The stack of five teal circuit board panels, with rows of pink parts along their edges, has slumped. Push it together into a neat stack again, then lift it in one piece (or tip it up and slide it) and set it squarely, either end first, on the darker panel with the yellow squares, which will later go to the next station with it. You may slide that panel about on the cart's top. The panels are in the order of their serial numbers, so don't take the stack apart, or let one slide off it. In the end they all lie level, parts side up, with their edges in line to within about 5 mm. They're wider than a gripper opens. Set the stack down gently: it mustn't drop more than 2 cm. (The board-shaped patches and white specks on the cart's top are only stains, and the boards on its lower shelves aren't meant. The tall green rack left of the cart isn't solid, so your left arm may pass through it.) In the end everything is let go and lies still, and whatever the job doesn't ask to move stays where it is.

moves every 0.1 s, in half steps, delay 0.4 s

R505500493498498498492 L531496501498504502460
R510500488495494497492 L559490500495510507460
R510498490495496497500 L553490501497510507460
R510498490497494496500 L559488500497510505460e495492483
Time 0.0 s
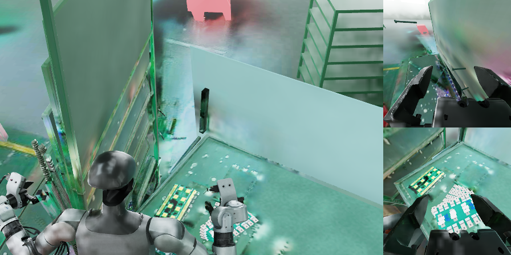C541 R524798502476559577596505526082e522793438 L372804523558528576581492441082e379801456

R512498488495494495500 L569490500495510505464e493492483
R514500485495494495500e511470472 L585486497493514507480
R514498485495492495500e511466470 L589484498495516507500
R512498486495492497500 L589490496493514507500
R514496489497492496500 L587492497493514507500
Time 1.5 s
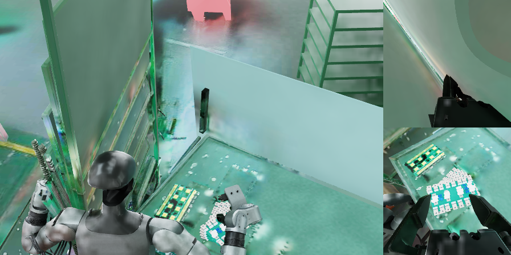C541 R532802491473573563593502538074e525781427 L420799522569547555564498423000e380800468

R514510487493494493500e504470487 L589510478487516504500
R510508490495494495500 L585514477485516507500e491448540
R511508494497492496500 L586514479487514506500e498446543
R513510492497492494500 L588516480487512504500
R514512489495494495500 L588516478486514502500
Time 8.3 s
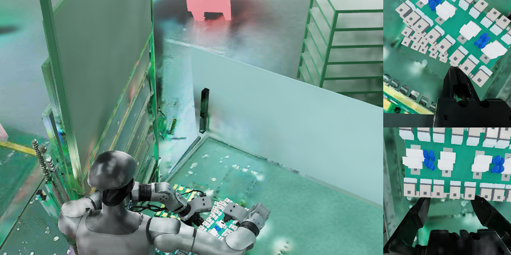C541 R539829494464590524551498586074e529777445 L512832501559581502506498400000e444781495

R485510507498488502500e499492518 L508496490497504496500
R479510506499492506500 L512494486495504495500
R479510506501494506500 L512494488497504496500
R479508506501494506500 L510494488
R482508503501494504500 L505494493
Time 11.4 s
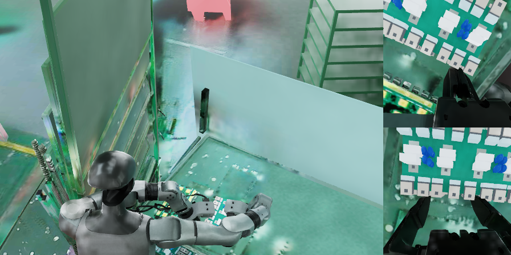C541 R539830498460591514529498596074e528777458 L508832495542591498505495400000e451775489

R489506508 L514498501503494493500
R488506510 L516498497501492494500
R491504506 L508496499499496496500
R494504503 L504494501
R494504503 L500494500
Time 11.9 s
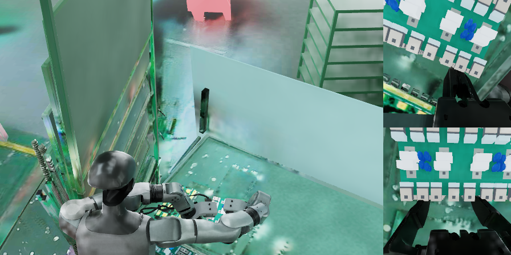C541 R539830499461591512528499596074e528777460 L510832496541591501509497400000e453774486

R496504501 L496496503
R498504498498500500500 L492498503500502500500
R500504498 L489500506
R499504496 L489502504
R501504496 L494504501
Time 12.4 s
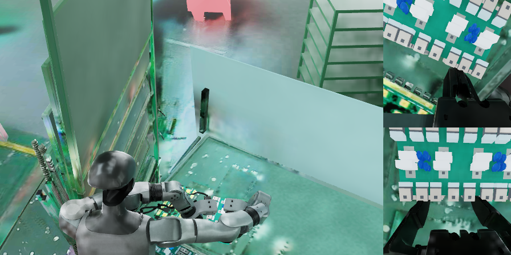C541 R539830499461591512528499596074e527777461 L510830497543590501510496401000e452774488

R501504496e501492504 L498504498
R501502496e501492504 L498504498
R499504494 L498504500
R499506494 L496504503
R499504496 L498504500
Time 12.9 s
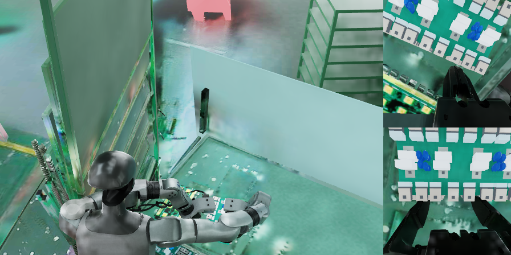C541 R539830499461591512528499596074e527777461 L509830498543590501510496401000e451774489

R502504498
R502504498
hold
hold
hold
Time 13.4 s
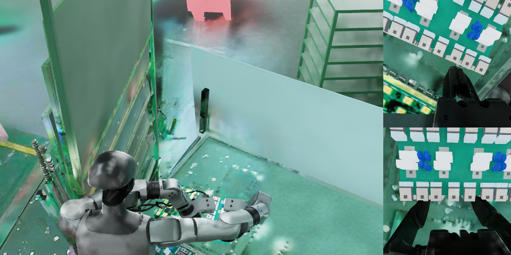C541 R539830499460591512528499596074e527776462 L508830498542591501510496401000e451775489

hold
hold
R500498476 L492496503502496498500
R499498451500502500500 L487490504503494493500
R485496440502516502500 L480482500501494486500
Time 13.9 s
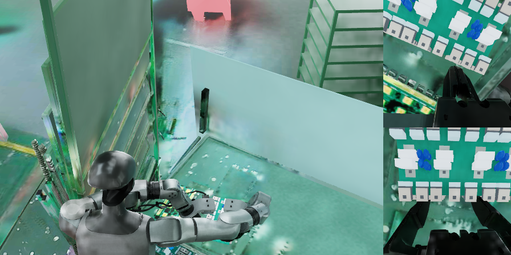C541 R539830499461591512528499596074e528775459 L508830498542591501510496401000e449776491

R474496444505528503500 L481476493501496482500
R461498473505538505500 L481474493502496479500
R451500511507544507500 L481472495502494479500
R460502527505548505500 L479476498504494477500
R471504519500550502500 L480478500504492475500
R487502519500534502500 L480480500504492475500
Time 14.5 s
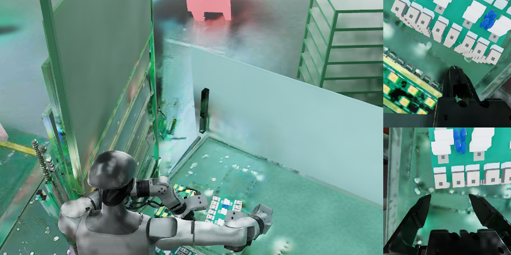C541 R538830485465592517544500590074e530765447 L502830502549587508518498402000e439782497

R497502519500518500500 L484482501504494477500
R505500526502506500500 L486484501504494479524
R507496525 L489486504505494481524
R492496526 L496484503504498487517
R477496531 L505484503504500491500
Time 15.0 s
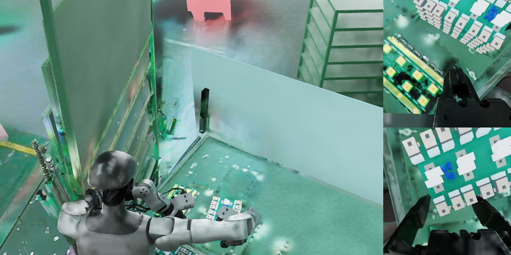C541 R533831490468591527565500576074e530759445 L495829503560579514526497403004e428790500

R462496539 L506486501503500493500
R451496545 L506488501
R447496546505496503500 L504490501
R449496544 L503490504
R460496538 L502492502
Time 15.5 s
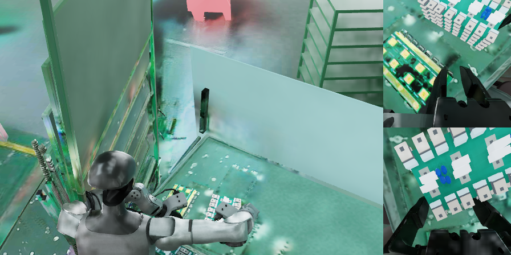C541 R530831495471592527566499575074e530762448 L494829503564575516527497404024e423793499

R467496530 L502494502
R495494507507488507500 L504502499
R520490486513478514500 L506506499
R527488471518474523460 L508512497
R529486468518478523460 L506516497
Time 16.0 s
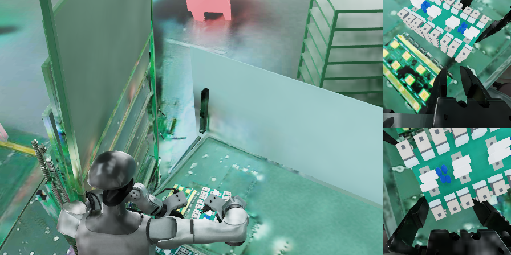C541 R522831502470591527566500575074e530766450 L494828503565574517528498404024e423793499

R516486477515484518460 L504514497
R504486489515488514477 L504512497
R495488493512490512489 L504512497
R492490491510492512500 L504512497
R492490489510492512500 L504514497
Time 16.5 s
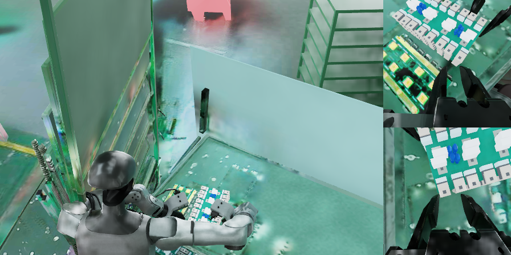C541 R526830496452583529554501584024e531767447 L496829503565574517528498404024e424793499

R495498495508496509500 L504516497
R496504501505498505500 L504518497
R498506502 L502516498
R500508502 L500516498
R502510500 L500518498
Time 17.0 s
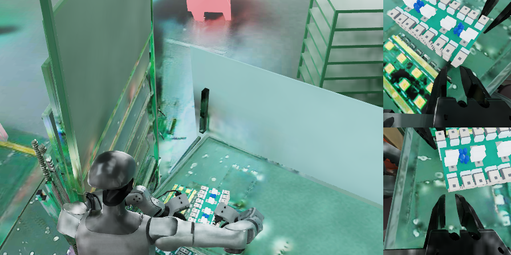C541 R524829494444577531549500587018e530769446 L497830503565574517528498404024e424794498

R502512500 L500518498
R502508500 L498518498
R504508497 L494516499
R503506493 L491514497499500506500
R501506494 L491514497499500506500
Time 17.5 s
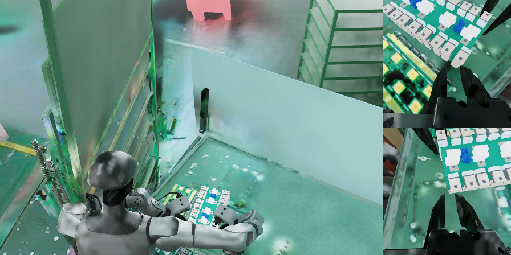C541 R524831495443576532548499588018e530771446 L498832503566573517528497404024e425795498

R501506494 L491514497499500506500
R503506493 L491514497499500506500
R503506493 L491514497499500506500
R501506494 L493512497
R501506494 L493510497
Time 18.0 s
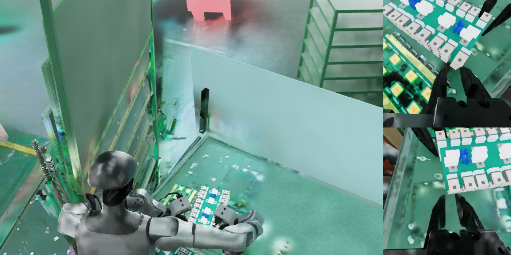C541 R524831495443575532548499588018e530772446 L498833503567572517528498404024e425795497

R501506494 L493508497
R501504494 L495508497
R501506494 L493508497
R501506494 L494508499
R501504496 L496508499
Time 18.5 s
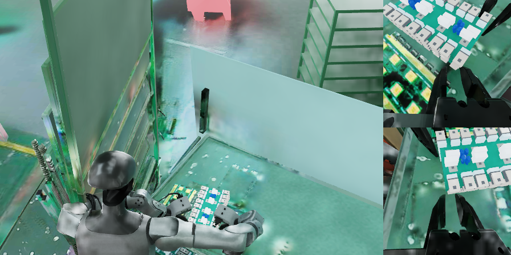C541 R524831495443575533548498588018e530771446 L498833503567572517528498404024e425795498

R501506496 L496508499
R501506496 L494508499
R501504496 L494508499
R501504496 L494506499
R501506496 L494508499
R498500490501506504500 L495502497498508500500
R493496483504514509500 L495498495500514498500
R490498488504512509500 L499500494500512500500
R486500499501504506500 L505502493
R473498511503498508500 L519496480497504496500
R462496513506496509500 L531490468495508493500
R450488515509492515500 L540476452492512487500
R436480520514488520500 L551460434486518480500
R431476521516486523500 L554456427484520477500
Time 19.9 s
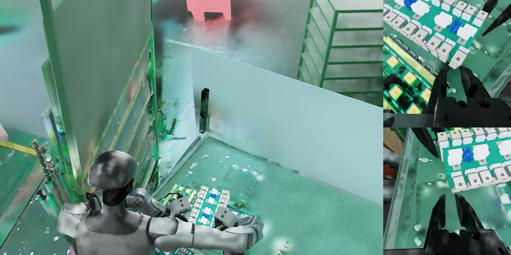C541 R522831493442573537553499585017e530770444 L499833502568572514523497403024e425794498

R433464524518486521500 L552444430485520474500
R436452528520486523500 L555432431485520472500
R433446520518484523500 L550426426483522475500
R429440515521484525500 L546422419481522473500
R428438515522488522500 L544420419481522471500
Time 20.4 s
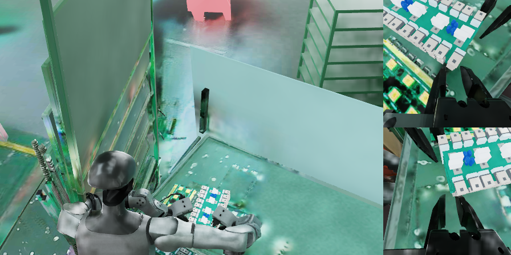C541 R522831494444574537555499583018e530768444 L499833502566573515523500403026e426794498

R424436520526492522500 L539420424482518469500
R411438524529500523500 L530426430482518469500
R399440528529506523500 L523432433482518469500
R387440541531514525500 L516436444482528469500
R381438550531520527500 L514438453482540469500
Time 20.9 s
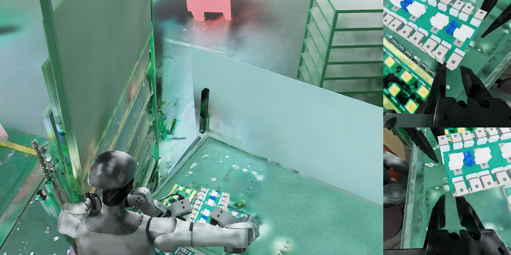C541 R519829490445575536557503582018e530763443 L497831498564576512520499402026e425793498

R383436562531524527500 L517440458484552468500
R390432568531526527500 L521440460486558468500e478476514
R407446561529518525500 L531450456486550470500
R422458555529508523500 L538458451485540472500
R450476537521500517500 L530474464490524479500
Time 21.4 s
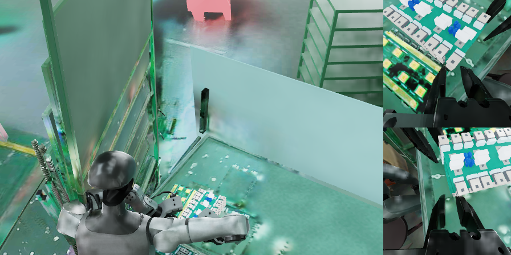C541 R508828490456575549574499567018e529755443 L488830502566575504510497401026e417792500

R468486524514496512500 L518486485496512487500
R469480522515494514500 L518486485496510489500
R484484511510496508500 L503492506501502494500
R500490498503498504500 L488496526504496499500
R508480490 L481488532506496501500
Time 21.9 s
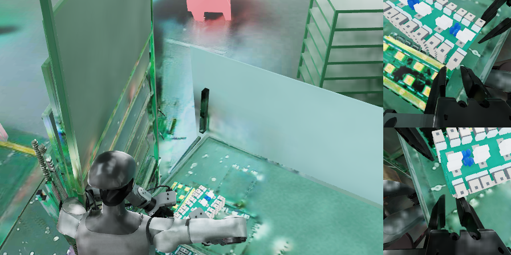C541 R505830491463575555582498558018e529756443 L486830505568573496499496400027e413789502

R518474485 L478478534506496501500
R528482511498494500540 L467478542500482498475
R532490543498486498540 L463478545493468495475
R526496544498490498540 L481478528494476491489
R529500537495488495523 L485478527495478493500
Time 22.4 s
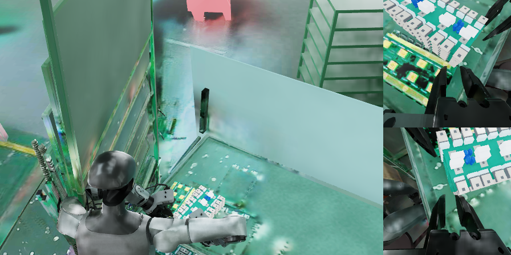C541 R507829489462575554580498559018e529755443 L482830509567574497501496400025e410788502

R527500536495486495511 L483478531497476492500
R532498543497486492500 L480478534495474493500
R523496526499492494500 L492476522499482492500
R520496523499494494500e504528499 L495478519499486492500e493508495
R514494524499492496500e502528502 L497478519499486492500e495508495
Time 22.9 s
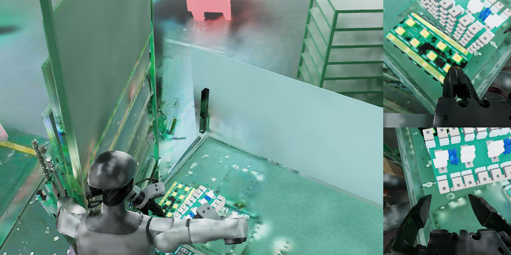C541 R512829496458577547574500567074e529758444 L474830516565575507520491403000e404788501

R515490530501492496500 L496478521501486492500
R517488527503492495500 L498476521501488492500
R512492522504494497500 L500476520501490492500
R510492521504494497500 L501478518501490492500
R508492521502494498500 L501480518501490492500
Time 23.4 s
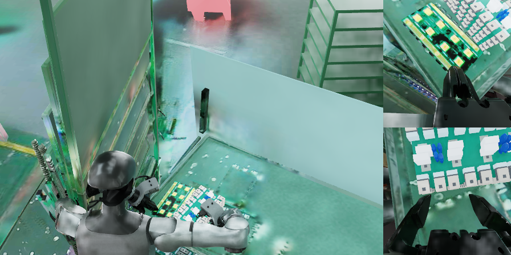C541 R517830500458581541570500571074e530765444 L469830519564576513534487407000e401789500

R508492521502494500500 L501480518501490492500
R505492517 L503478516503492491500
R502490512 L506478511503496493500
R498488513 L510478508503498493500
R496488513506498501500 L513478506503500491500
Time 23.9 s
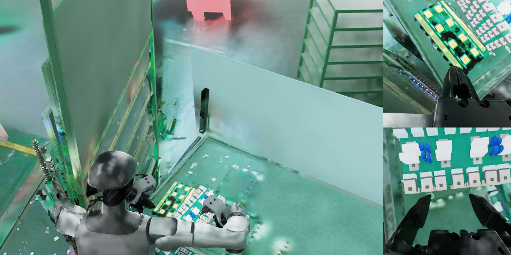C541 R519831503458582538568501573074e531768446 L467830522563576516540486409000e400790499

R496488513506498501500 L514478508504500491500
R496488513506498501500 L514478510504500491500
R498488511 L512482508505500493500
R497490509 L507488505
R499494506 L504492501
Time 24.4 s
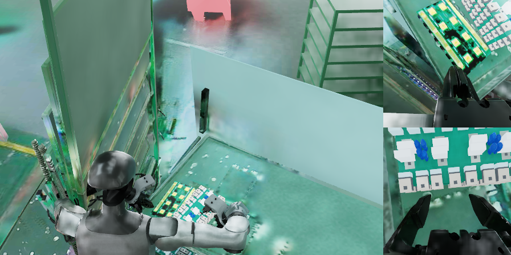C541 R519831503458583538568501574074e531769447 L467829522563576516541485410000e399790499

R501496504 L502496502
hold
hold
hold
hold
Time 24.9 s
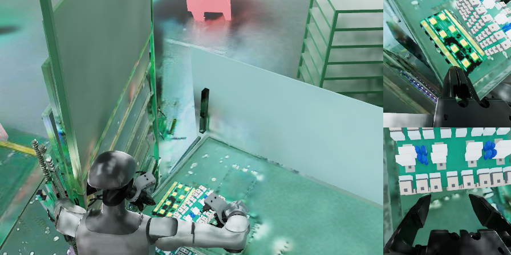C541 R519829504458582539567499574074e531769447 L468827523565574518541486410000e400789499

R500502502498494498500 L493504505501506506500
R499504504498488498500 L487506508502514512500
R503508504497484496500 L478514514505518517500
R502512500495484497500 L474518515504518520500
R498512502495490495500 L483528509506520523500
R492514503495494495500 L492536501509522527500
R488512502495498495500 L499534496505514519500
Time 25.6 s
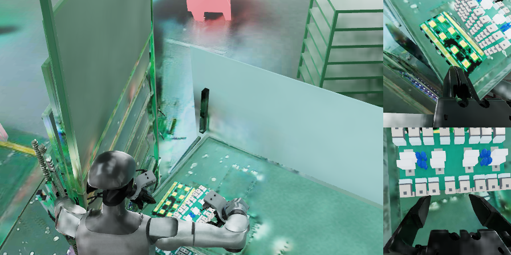C541 R519829506456582537563499578074e530770449 L467826524563576514535489407000e401787501

R484508503495498497500 L500524498502504512500
R483506505 L500514498
R479502508500496500500 L500508498
R475502510502494502500 L498504498500500502500
R477500508503494504500 L498504498
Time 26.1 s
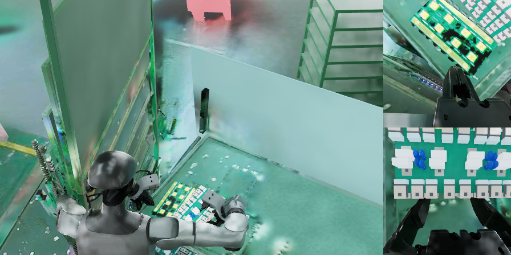C541 R518830507457584533559499581074e530772451 L467831524555583510523496403000e404784503

R475498510503494504500 L498504498
R475498510503494504500 L500504498
R474498513503492504500 L499504496
R476498512503492504500 L499504496
R481500507502494502500 L500502498
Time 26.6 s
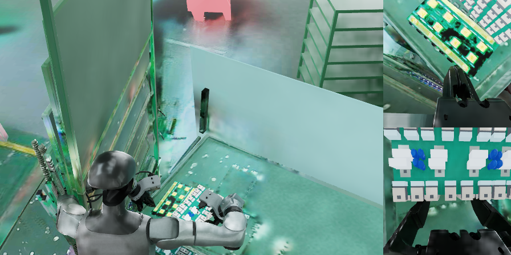C541 R516831508458585532559499581074e530773452 L467831524554583511524497403000e405784503

R487500504
R489500504
R488500502
R488500502
R489498504
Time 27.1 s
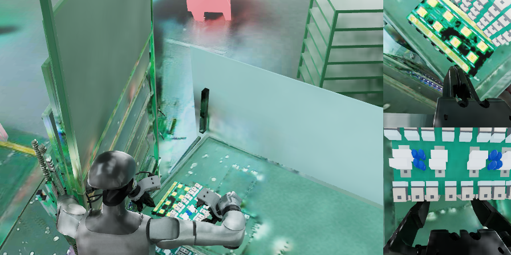C541 R514831510457585532558499582074e530773453 L467832524554584511524497403000e405785503

R490498502
R492498503
R492498503
R494498501
R494498501
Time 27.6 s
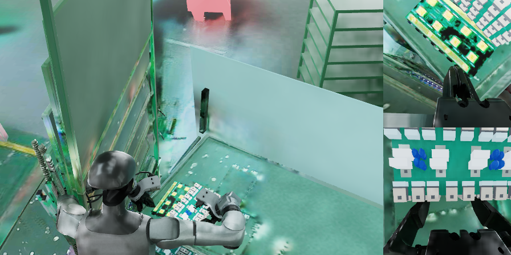C541 R514831510457585531557499582074e530774453 L467832524554584510524497403000e405785503

R496498501
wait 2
R484500513501492504500 L502500512
R470500524501484504500 L502500524
R463500531503482506500 L507498525
R476504525503486504500 L508500523
R483508519498496498500 L504502513
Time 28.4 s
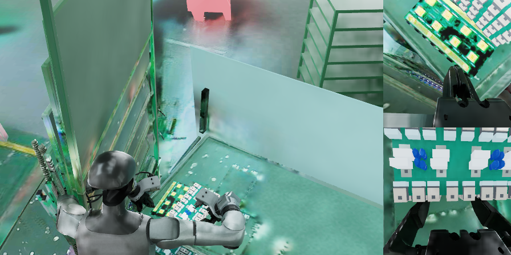C541 R513831511456584531557499582074e529775455 L466832524553584510524496403000e405784503

R477506520497500494500 L501502508
R473502519491502483500
R471502517487502472500
R474504515484504468500
R484508511485506470500
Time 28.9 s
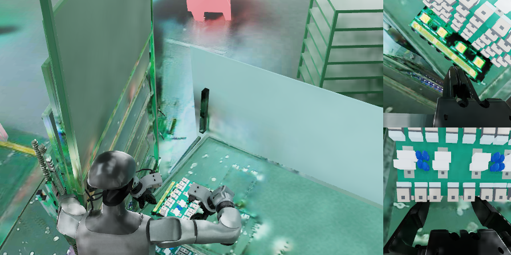C541 R503830517448581527546500589074e527778462 L468832528554584510524496403000e407783504

R497512507488508478500
R497512507494506487500
R497506507499504494500 L504498497
R497504507 L507498493498502498500
R493504507502500500500 L510496490497504496500
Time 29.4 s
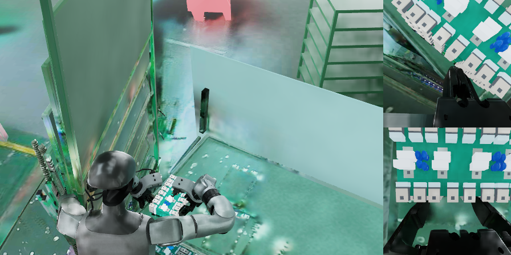C541 R495829521462590520545500589074e523778470 L468832528553584511524497403000e407783504

R489502508 L514496487497504494500
R497502507 L506494491
R503502504504500497500 L503492493497502496500
R506500501 L499492496
R512502498502504498500 L498494498498500500500
